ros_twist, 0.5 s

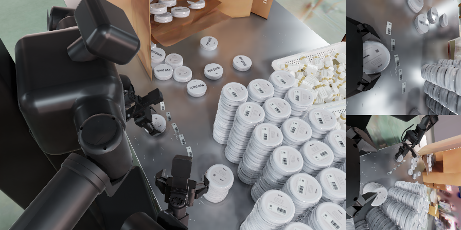R 185 -209 220, 41 71 -57, 87 -49 0, 107. L 207 118 25, 57 -10 -82, -17 -99 0, 90. Camera 16 -551 1016, 22 56 -80, 93 -35 1

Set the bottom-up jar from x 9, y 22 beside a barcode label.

right_twist: {linear: {x: 0.000, y: 0.000, z: 0.000}, angular: {x: 0.00, y: 0.00, z: 0.00}}
right_gripper: {position: 0.106}
left_twist: {linear: {x: 0.000, y: 0.000, z: -0.027}, angular: {x: 0.00, y: 0.00, z: 0.00}}
left_gripper: {position: 0.053}
